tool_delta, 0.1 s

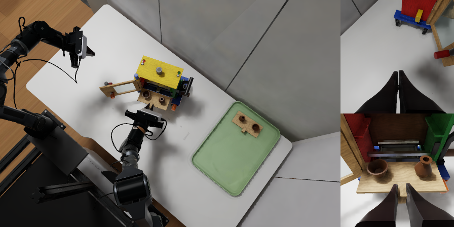R -87 1074 265, 30 48 83, 94 0 -34, 12. L -322 971 463, 57 82 2, 3 0 -100, 3. Camera 1191, 0 98 22, 100 0 0

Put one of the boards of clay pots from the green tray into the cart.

R512500519500500500488 L500500500500500500499
